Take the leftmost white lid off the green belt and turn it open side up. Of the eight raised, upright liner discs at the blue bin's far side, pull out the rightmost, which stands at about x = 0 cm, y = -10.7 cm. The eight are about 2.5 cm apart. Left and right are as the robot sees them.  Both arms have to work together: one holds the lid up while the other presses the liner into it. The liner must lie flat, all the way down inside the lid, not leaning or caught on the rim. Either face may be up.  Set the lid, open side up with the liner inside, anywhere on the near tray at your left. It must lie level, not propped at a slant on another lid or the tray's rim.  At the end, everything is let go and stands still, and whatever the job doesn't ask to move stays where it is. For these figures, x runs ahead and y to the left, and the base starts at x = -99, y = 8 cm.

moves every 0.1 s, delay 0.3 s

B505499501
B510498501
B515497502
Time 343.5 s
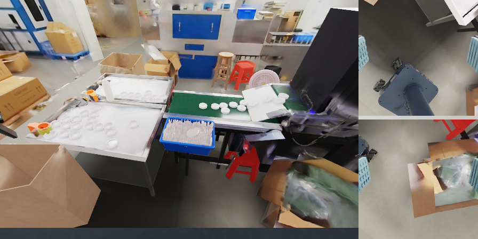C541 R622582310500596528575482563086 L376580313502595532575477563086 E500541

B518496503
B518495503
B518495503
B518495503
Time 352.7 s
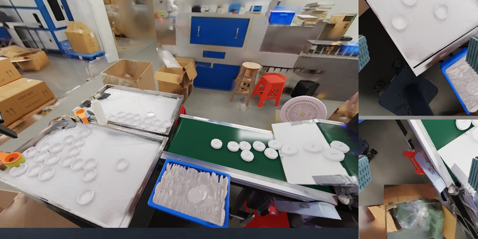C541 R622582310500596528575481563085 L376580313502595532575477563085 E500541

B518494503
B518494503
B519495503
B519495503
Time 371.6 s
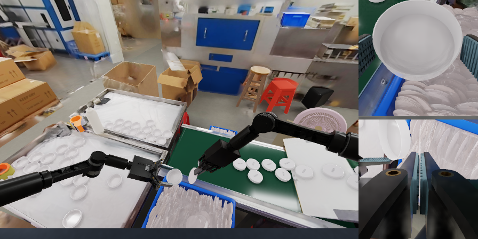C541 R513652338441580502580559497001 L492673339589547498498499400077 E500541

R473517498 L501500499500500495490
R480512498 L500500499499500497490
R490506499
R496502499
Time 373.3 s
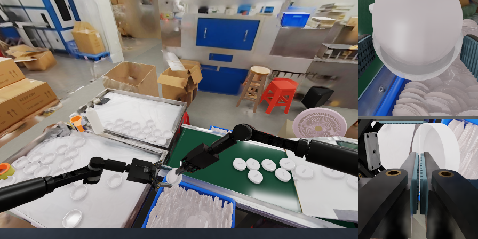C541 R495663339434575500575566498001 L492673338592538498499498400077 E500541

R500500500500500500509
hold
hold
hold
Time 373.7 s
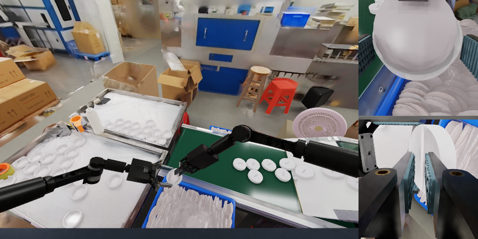C541 R495664340434576500576566499010 L492673338592538498499498400077 E500541

hold
R502498500
R504497500
R508494501
R510492501
R511492501
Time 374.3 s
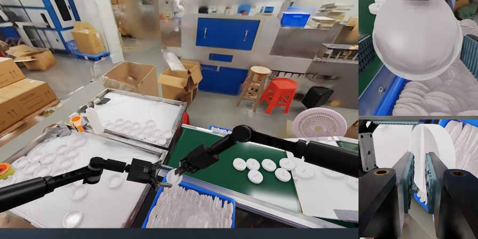C541 R496664339434576500576566499010 L492673338592538498499498400077 E500541

R511492500
R504494500 L500500500500500504490
R497496501500500499500 L500500500500500507490
R491503500500500497500 L500499501501501510490
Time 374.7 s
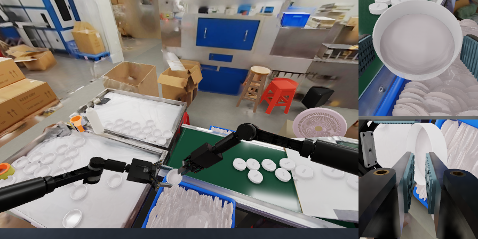C541 R501661339434576500576566499010 L492673338592538498499498400077 E500541

R488509499500500495500 L499500501501501513490
R485513498501500494495 L499499501501501515490
R483513499501500494495 L499499501501500516490
R486510499500500495491 L499499501502501512490
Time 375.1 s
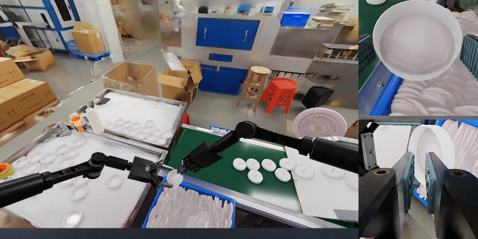C541 R498662339437578499578563498010 L492673338586551497498497400077 E500541

R490508499500500497500 L499499502502501509490
R495504500 L500500501500500505490
hold
hold
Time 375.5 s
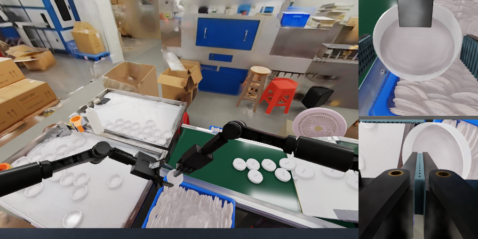C541 R492666339443582500582557498000 L491673339575566498500497400077 E500541

hold
hold
R500504499
R499507499
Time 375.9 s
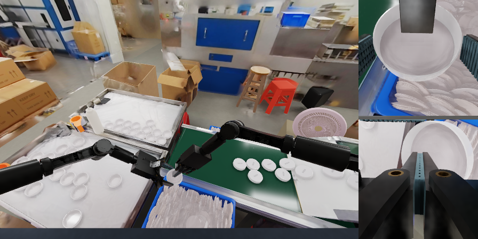C541 R492666339443582500582557498000 L492673339575567498499498400077 E500541

R498510499
R498512499
R499509499
R500506499
R500505500
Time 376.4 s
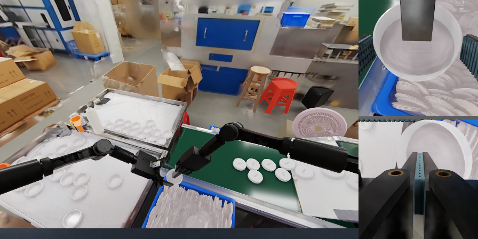C541 R491670339443582500582557498000 L492673339575567498499498400077 E500541

R500505500
R500504500
R500503500
hold
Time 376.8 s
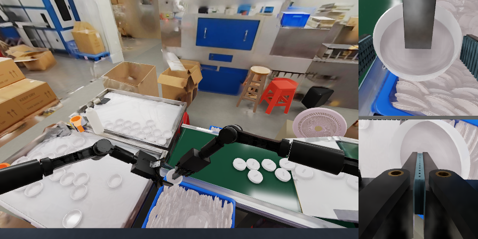C541 R491672339443582501582557498000 L491673339574567498499498400077 E500541

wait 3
R503493500
R507486499
R513476498 L492501499
R517469498 L484502497500499500490
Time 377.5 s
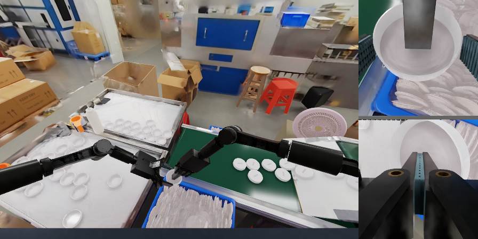C541 R491672338443582500582557498000 L491673338574567498499497400077 E500541

R535468496500500500514 L462505490500496500490
R551469493500500500509 L443508486500494500490
R561478493500500500540 L434510485500493500490
R563486492500501500540 L434510486500492500490
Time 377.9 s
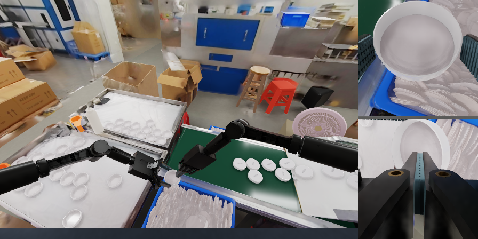C541 R500661336443582500582557498000 L485673336575566499500498400077 E500541

R551492494500502499540 L434510485499492501490
R538495495500501499540 L434510485499493501490
R518498497500500500536 L435511485500493500490
R506500500500500500525 L435512485499492500490
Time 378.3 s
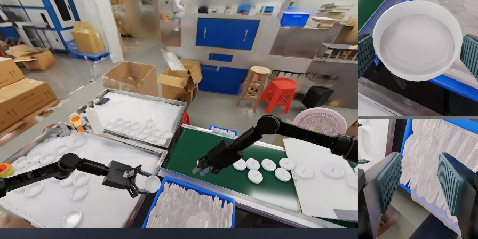C541 R524654333444583500583556498048 L458677330574566507510498401077 E500541

R500499500500500500510 L438516485499493501490
L441520486499494501490
L453528489499495500490
L463535492499496500490
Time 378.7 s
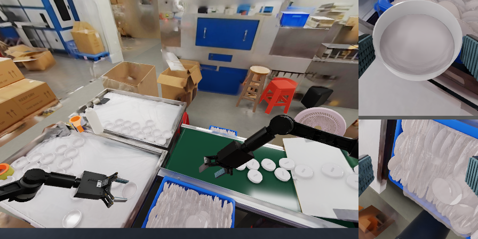C541 R528654332444583500583556498082 L431682324573567513519499402077 E500541

L479543495
L488549498
L495538498
L498526498
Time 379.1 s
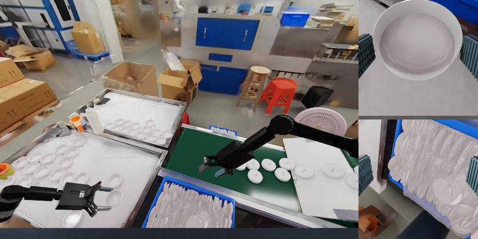C541 R528654332444583500583556498082 L414697321572567517524498403077 E500541

L499517499
L500512499
L501510500
L500510500
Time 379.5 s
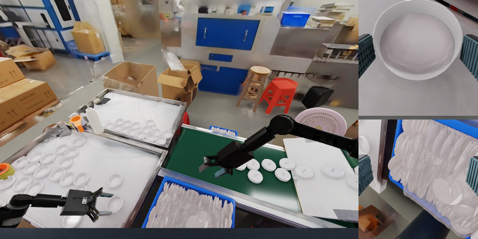C541 R528654332444583500583556498082 L413709321572567517525498403077 E500541

L500508500
L500506499
L501504499500500500514
L501501499500500500507
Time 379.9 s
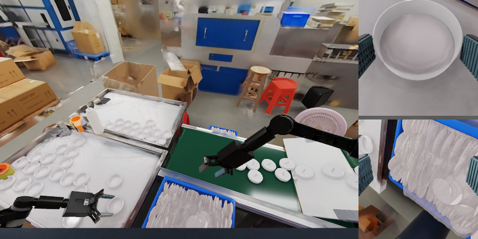C541 R528654332444583500583556498082 L412713321572567517525498403077 E500541

L500500500500500500506
hold
hold
hold
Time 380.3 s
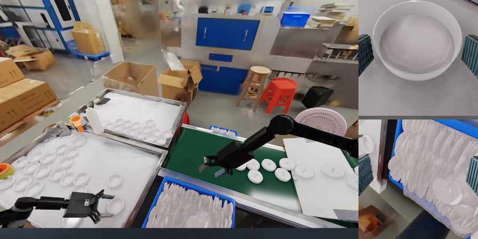C541 R528654332444583500583556498082 L413714321572567517525498403081 E500541

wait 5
L499495499
L498490499
L495482499
L493477499
L484465497
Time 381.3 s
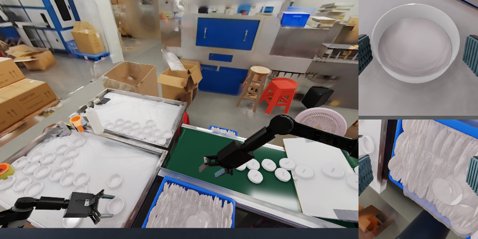C541 R528654332444583500583556498082 L413712320572567517525497403081 E500541

L477454495
L478460495
L483470496
L491484498
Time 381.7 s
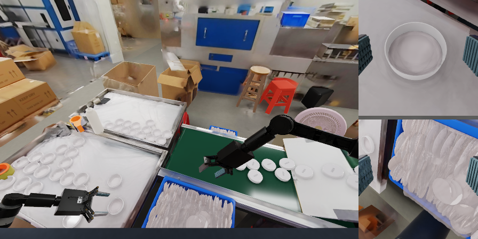C541 R528654332444583500583556498082 L407698319573567516525497403081 E500541

L497495500
hold
hold
hold
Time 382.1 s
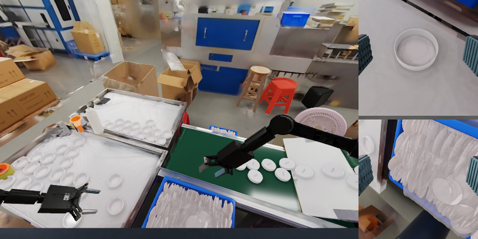C541 R528654332444583500583556498082 L403690318572567517525497403081 E500541

hold
hold
hold
hold
